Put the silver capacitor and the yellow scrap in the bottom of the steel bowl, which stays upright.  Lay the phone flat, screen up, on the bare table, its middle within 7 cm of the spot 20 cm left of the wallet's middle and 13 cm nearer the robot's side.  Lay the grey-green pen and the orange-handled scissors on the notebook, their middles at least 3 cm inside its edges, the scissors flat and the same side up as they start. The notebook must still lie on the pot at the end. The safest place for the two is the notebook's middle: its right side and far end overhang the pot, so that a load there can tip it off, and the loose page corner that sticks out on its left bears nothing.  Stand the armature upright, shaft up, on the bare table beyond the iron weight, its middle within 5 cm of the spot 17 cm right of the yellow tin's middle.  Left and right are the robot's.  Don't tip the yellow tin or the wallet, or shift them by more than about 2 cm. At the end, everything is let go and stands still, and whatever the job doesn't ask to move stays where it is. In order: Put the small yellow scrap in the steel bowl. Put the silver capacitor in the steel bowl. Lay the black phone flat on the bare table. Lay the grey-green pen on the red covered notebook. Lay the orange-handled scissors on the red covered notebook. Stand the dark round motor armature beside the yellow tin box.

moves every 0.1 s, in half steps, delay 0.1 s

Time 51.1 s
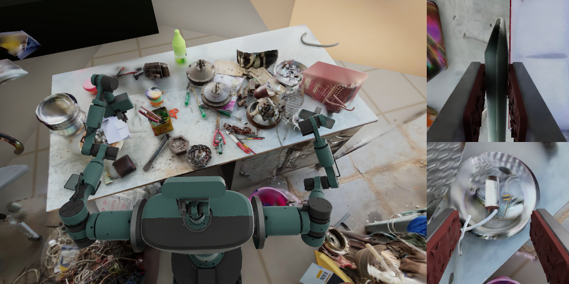C561 R630750426526577558591501458039e630749338 L384754425507600498407506464011e375717362

L482486491501508510490
L494498498
hold
hold
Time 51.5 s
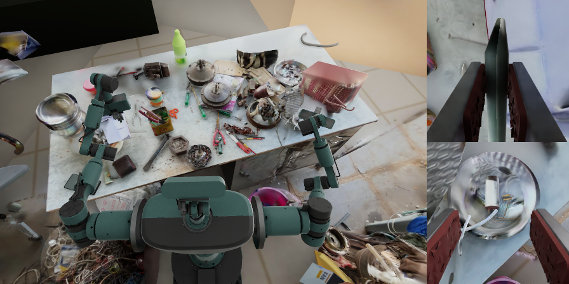C561 R630750426526577558591501458039e630749338 L380751423501600498405501469011e372718362

hold
L473518490500510500490e474518488
L416560460501528498490e416556457
L378586430500542500490e379576426
L401570433498534503490e401556433
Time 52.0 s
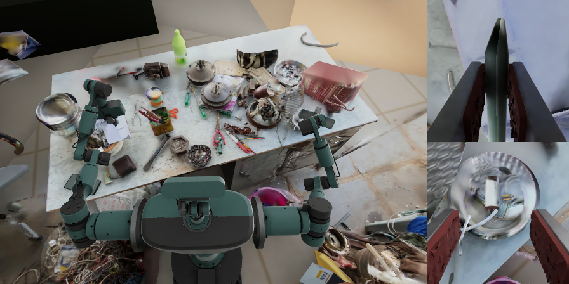C561 R630750426526577558591501458039e630749338 L369758418501600500401501484011e364723357

L457532467498512503490e457522467
L493508493
hold
hold
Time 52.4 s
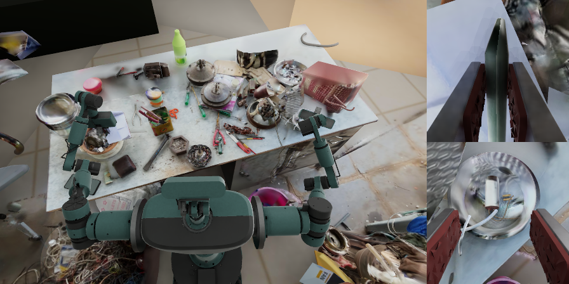C561 R630750426526577558591501458039e630749338 L360765412500600498400500495011e352729349

hold
L500514500e493504496
L500544500e484510485
L501550498e480512482
L499526497e491506492
L498506499
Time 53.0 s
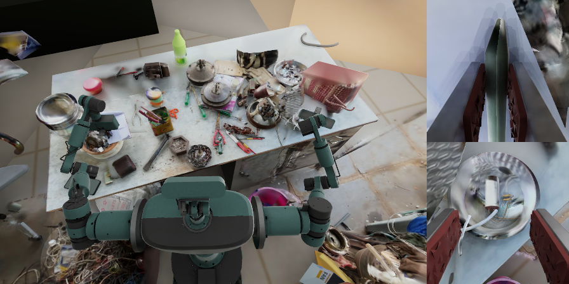C561 R630750426526577558591501458039e630749338 L361772412500600498400500495011e350731347

hold
hold
hold
L500500500500500500514
L500500500500500500514
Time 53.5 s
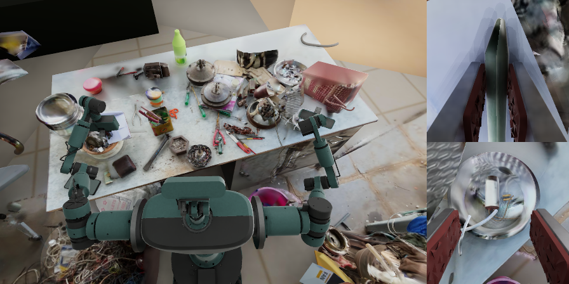C561 R630750426526577558591501458039e630749338 L361772411500600498400500495012e350731347

L500500500500500500510
hold
hold
hold
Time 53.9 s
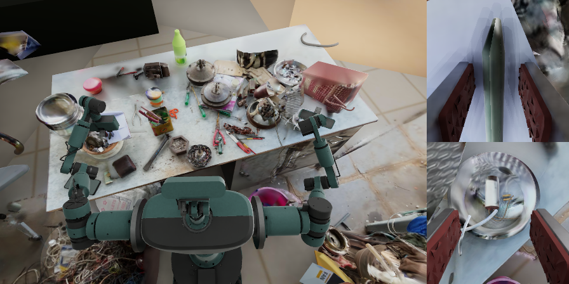C561 R630750426526577558591501458039e630749338 L361772411500600498400500495023e350731347

L502476501
L502454501
L522446510503486495500
L541444517508472491500e506474516
L551450521510468488477e510482514
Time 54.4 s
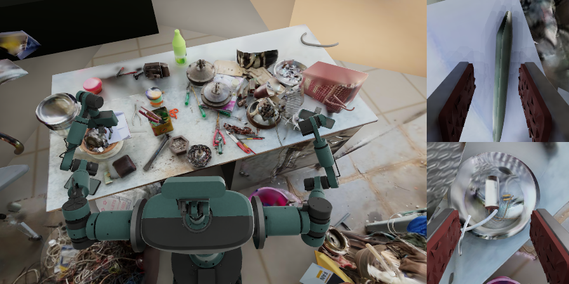C561 R630750426526577558591501458039e630749338 L364763413502600500401502487023e351727350

L549458520509468489477
L551460521509468489491
L552460522509466489500
L552458522509466489500
